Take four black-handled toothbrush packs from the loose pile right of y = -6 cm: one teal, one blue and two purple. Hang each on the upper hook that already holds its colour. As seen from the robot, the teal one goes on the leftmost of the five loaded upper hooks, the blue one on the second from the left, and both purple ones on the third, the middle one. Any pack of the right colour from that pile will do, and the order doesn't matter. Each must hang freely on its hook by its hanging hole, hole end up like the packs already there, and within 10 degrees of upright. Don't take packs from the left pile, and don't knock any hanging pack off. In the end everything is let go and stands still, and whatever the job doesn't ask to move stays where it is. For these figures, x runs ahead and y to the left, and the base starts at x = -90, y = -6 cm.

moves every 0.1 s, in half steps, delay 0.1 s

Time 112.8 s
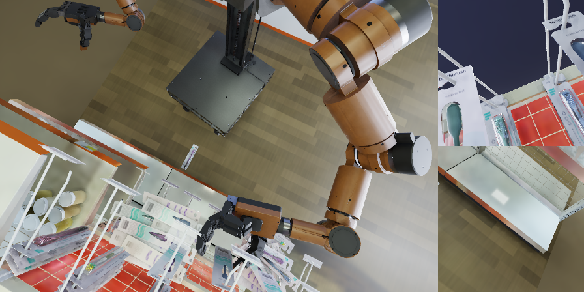C580 R324721424468571437587495450150e383673494 L507646200461466415420468550085e613648273 E524529

L538538565502500500500e546530561
L548542569e552528568
L529522532e527512534
L507504504
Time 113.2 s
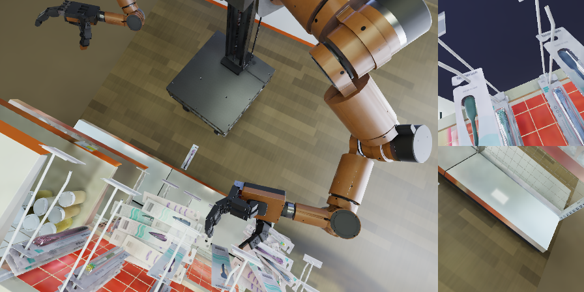C580 R324721424468571437587495450150e383673494 L513652210460466414420467550085e619652281 E524529

hold
hold
hold
hold
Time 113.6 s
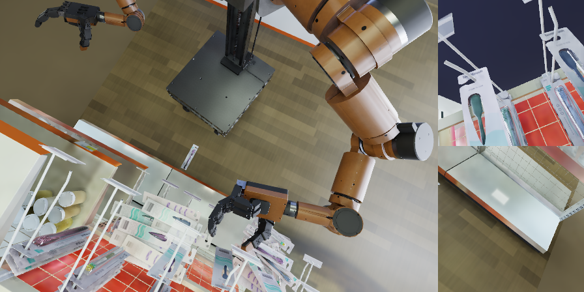C580 R324721424468571437587495450150e382673494 L514652211461467414419468549085e621653283 E524529

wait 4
L501508506e499504504
L506528517503500495500e498516519
L510554533506502490500e494530534
L515572544505502486500e487540548
L519592553508500484500e482548562
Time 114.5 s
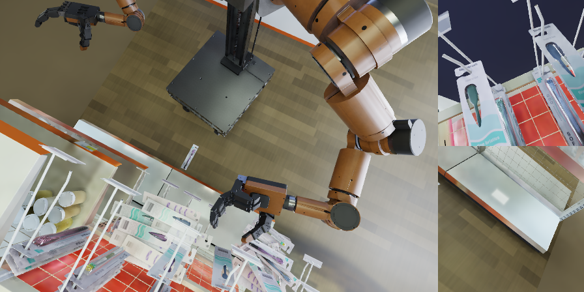C580 R324721424468571437587495450150e383673494 L516661216458471414418471550085e619657288 E524529

L520604557514498480500e476548570
L520612563515496478500e471548575
L520610563516496480500e467544574
L519602561518496479500e465536566
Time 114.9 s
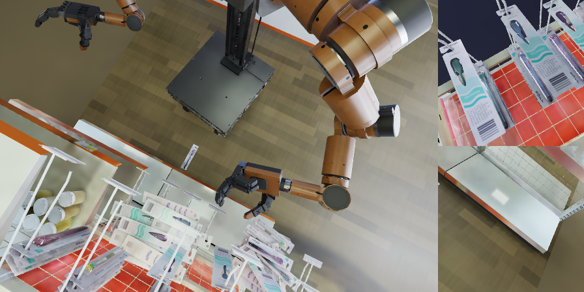C580 R324721424468571437587495450150e383673494 L520685229456487411414480546085e614667303 E524529

L518588555518496481500e465528558
L513564544515496486500e472520544
L506536525508498492500e484510527
L502512510e494504510
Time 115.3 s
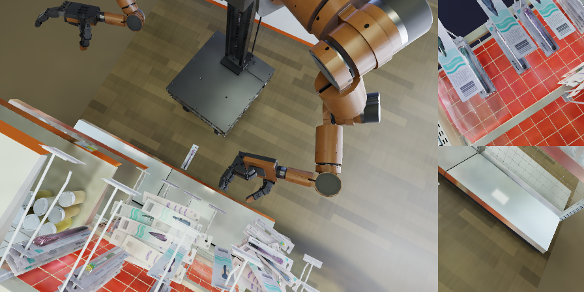C580 R324721424468571437587495450150e383673494 L523702240457503410410486542086e608673314 E524529

hold
hold
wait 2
L501516506503498495500e495502505
L501558520511498485500e483506514
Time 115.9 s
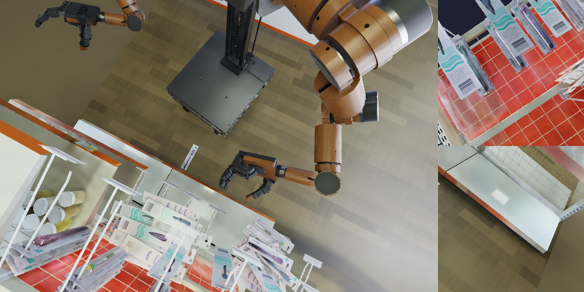C580 R324721424468571437587495450150e383673494 L524704241458505410410486541085e606674315 E524529

L504598540518498473500e470510522
L507618554523496466500e462512528
L508614560520496464500e460512530
L509594555517498469500e465508525
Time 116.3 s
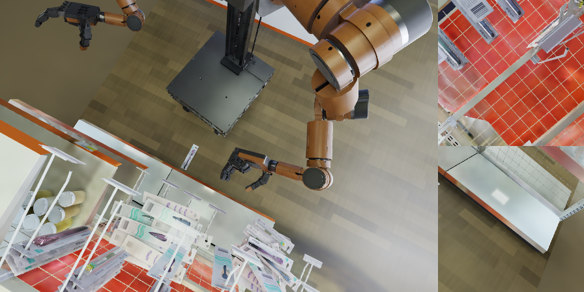C580 R324721424468571437587495450150e383673494 L525726250464527411408501538085e601676319 E524529

L507554535512498483500e479504513
L501516514505500495500e491502506
hold
hold
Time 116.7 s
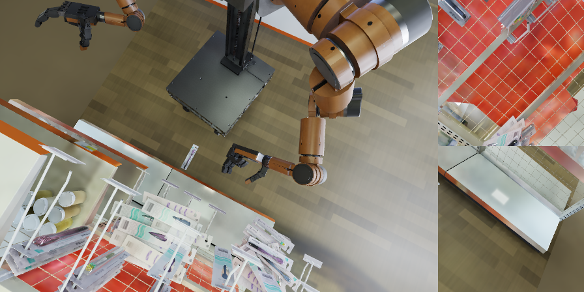C580 R324721424468571437587495450150e383673494 L527736257468537413408509538085e596677322 E524529

hold
hold
R500510498500500500460 L500512500
R500522498500500500460 L500524500
R500526500500500500464 L500526500
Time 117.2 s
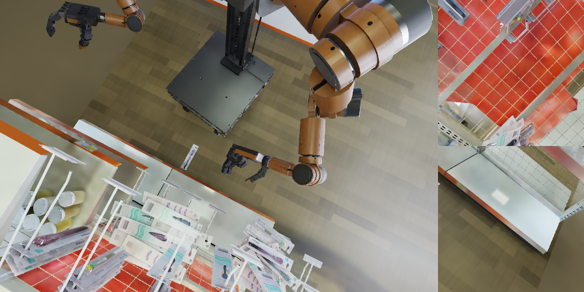C580 R324722424468570437587495451111e383674492 L527738257468537413408509538085e596677322 E524529

R500528500500500500464 L500526500
R500528500 L500526500
R502528500 L500526500
R502522500 L498522500
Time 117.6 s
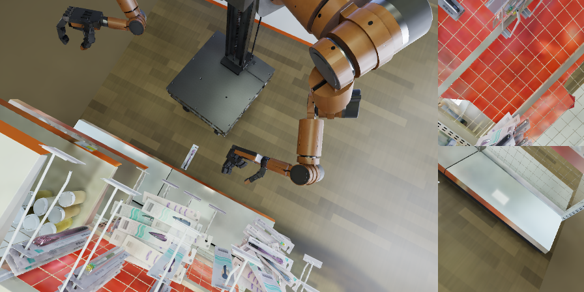C580 R324729424468570436587495451075e386674486 L527744257468537413408509538085e595677322 E524529

R500522500 L498522500
R500526500 L500526500
R500526500 L500526500
R500526500 L500526500
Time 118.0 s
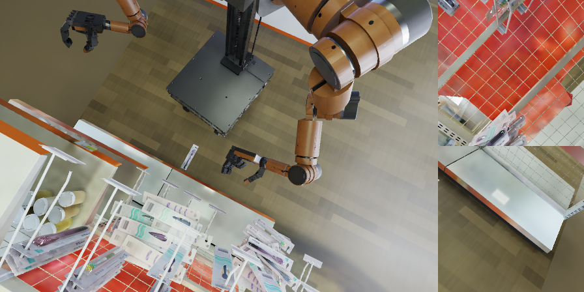C580 R324734424468570436587495451075e389675479 L526749257468537413408509538085e594677322 E524529

R501528498 L500526500
R500526500 L500526500
R499526502 L500528500
R500526500 L500526500
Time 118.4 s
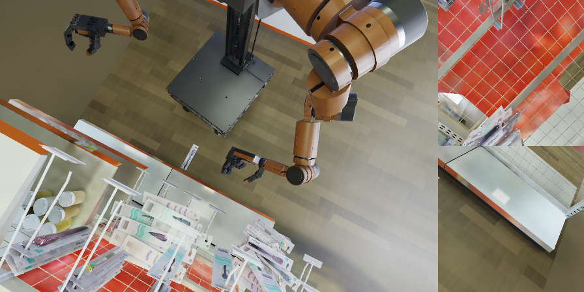C580 R324739424468570437587495451075e392677472 L527755257468537413408509538085e593680321 E524529

R500528500e505532505 L500526500e503534503
R500532500 L500532500
R501532498 L500532500
R500532500 L500530500
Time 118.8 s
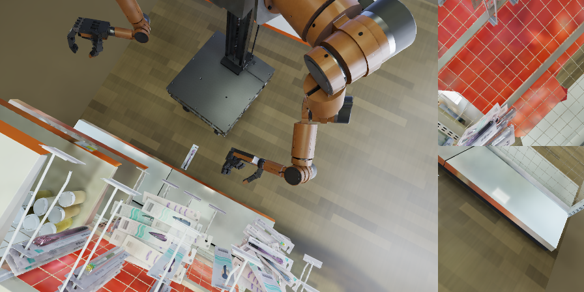C580 R324745424468570437587495451075e392682472 L526760257468537413408509538085e593685321 E524529

R500530500 L500530500
R500526500 L500526500
R500526500 L500526500
R500530502e481518464 L500528500
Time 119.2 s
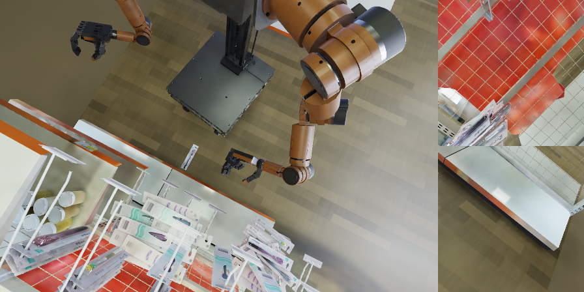C580 R324751424468570437587495451075e392688471 L526766257468537413408509538085e593691321 E524529

R500532502 L500530500
R505538503e489526480 L500528500
R502532500e492528483 L500532500
R498530500e496532501 L500528500
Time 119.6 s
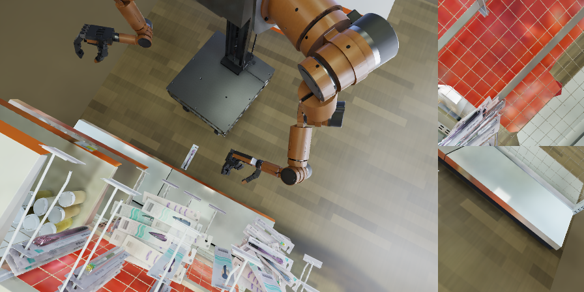C580 R324757424468570437587495451075e390693467 L526772257468537413408509538085e593695321 E524529

R500530502 L500528500
R500528500 L500526500
R500528500e492522475 L500528500
R500530500e492524475 L500532500
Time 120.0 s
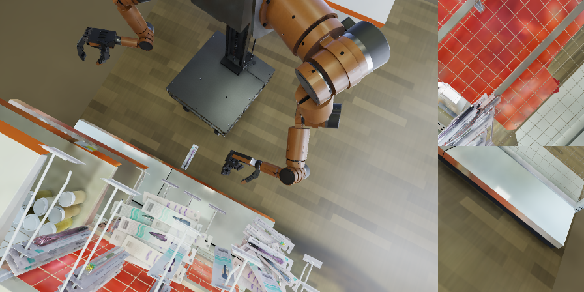C580 R324762424468570437587495451075e389698467 L526777257468537413408509538085e593701321 E524529

R500530498 L500530500
R500530500 L500530500
R500530500 L500530500
R500528500 L500526500
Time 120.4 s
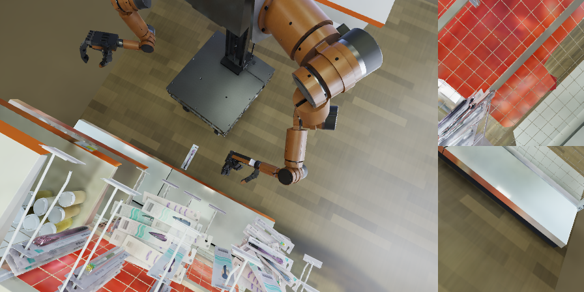C580 R324768424468570437587495450075e389704464 L526783257468537413408509538085e593707321 E524529

R500528500 L500528500
R500528500 L500530500
R500530500 L500530500
R500530500e492534508 L500530500
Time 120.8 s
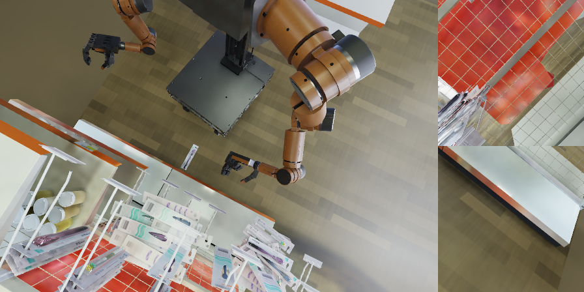C580 R324774424468570437587495450075e388709464 L526789257468537413408509538085e593712321 E524529

R500530500e492534510 L500530500
R499532502 L500530500
R500528500 L500528500
R500526500 L500528500
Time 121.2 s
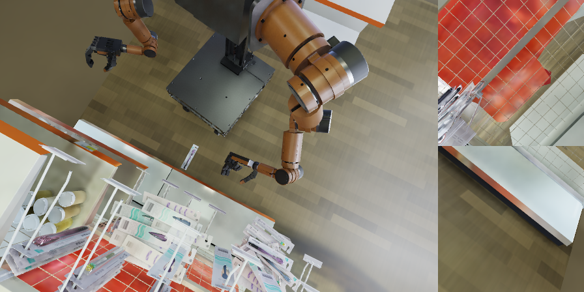C580 R324780424468570437587495450075e388716465 L526794257468537413408509538085e593718321 E524529

R500528500 L500528500
R500530500 L500530500
R500532500 L500530500
R500532500 L500530500
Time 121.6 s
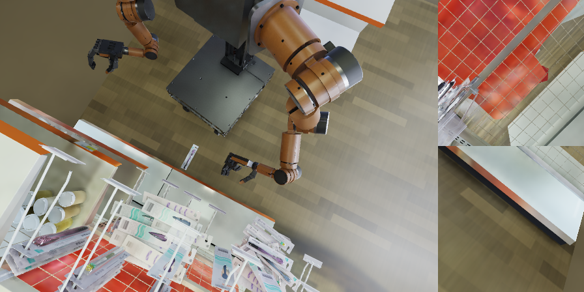C580 R324785424468570437587495450075e388721465 L526800257468537413408509538085e593724321 E524529

R500530500 L500530500
R500526500 L500526500
R500526500 L500528500
R500530500 L500530498
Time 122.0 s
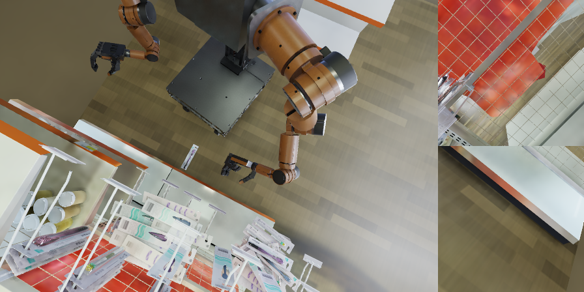C580 R324791424468570437587495450075e387727465 L526806257468537413408509538085e593729321 E524529

R500532500e491534506 L500530498
R500530500e489534507 L500530500
R497530503 L500530500
R500530500 L500530500
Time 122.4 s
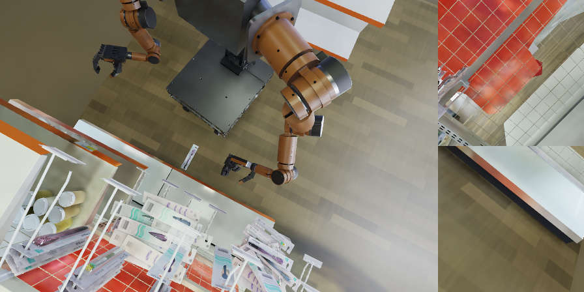C580 R324797424468570437587495451075e386733466 L526811256468537413408509538085e593735320 E524529

R500526500 L500526500
R500526500 L500526500
R500530500 L500530500
R500532500 L500532500
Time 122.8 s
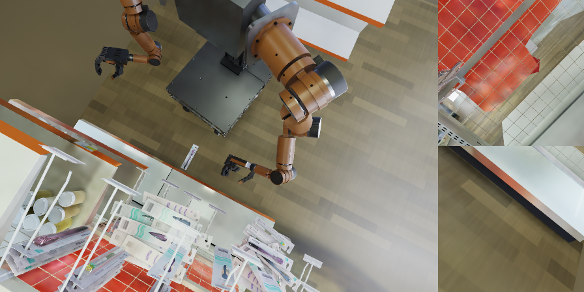C580 R324802424468570437587495450075e386739466 L526817256468537413408509538085e593741320 E524529

R500530500 L500530500
R500530500 L500530500
R500530500 L500530500
R500528500 L500526500
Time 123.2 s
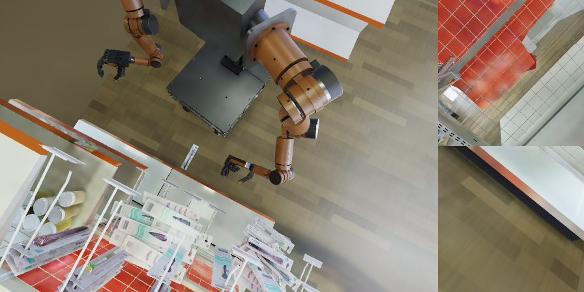C580 R324808424468570437587495451075e386745466 L526823256468537413408509538085e593747320 E524529

R500528500 L500526500
R500528500 L500530500
R500530500 L500532500
R500530500 L500530500
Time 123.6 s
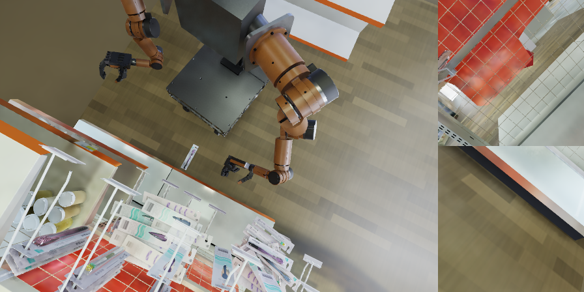C580 R324814424468570437587495451075e386750466 L526828256468537413408509538085e593752320 E524529

R500532500 L500530500
R500532500 L500530500
R500526500 L500528500
R500526500 L500528500
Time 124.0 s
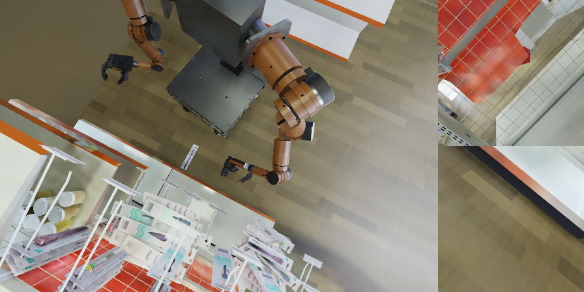C580 R324820424468570437587495451075e386756466 L526834256468537413408509538085e593758320 E524529

R500528502e489530498 L500528500
R500532502e489532498 L500530500
R498532500 L500530500
R500530498 L500532500
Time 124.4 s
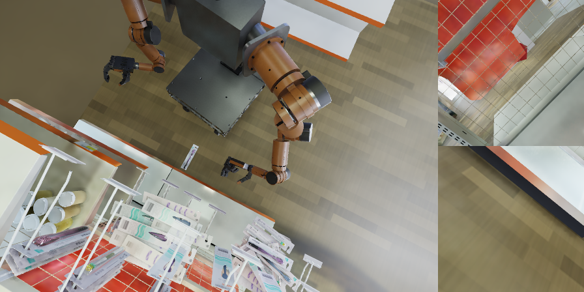C580 R324825424468570437587495450074e385762466 L526840256468537413408509538085e593764320 E524529

R500530500 L500532500
R500526500 L500526500
R500526500 L500526500
R500530500 L500528500
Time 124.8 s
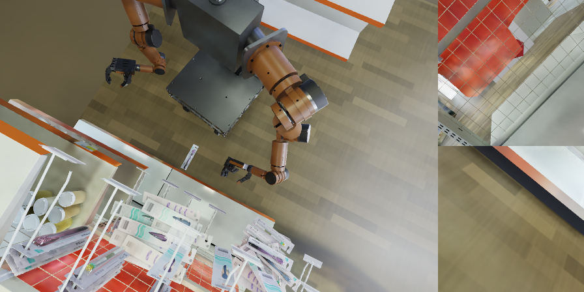C580 R324831424468570437587495451074e385768466 L526845256468537413408509538085e593769320 E524529

R500532500 L500530500
R500530500 L500532500
R500530500 L500532500
R500530500 L500530500
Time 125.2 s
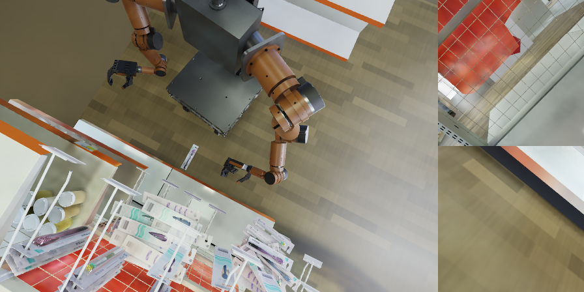C580 R324837424468570437587495451074e385773466 L526851256468537413408509538085e593775320 E524529

R500526500 L500526500
R500526500 L500526500
R500530500 L500528500
R500532500 L500530500
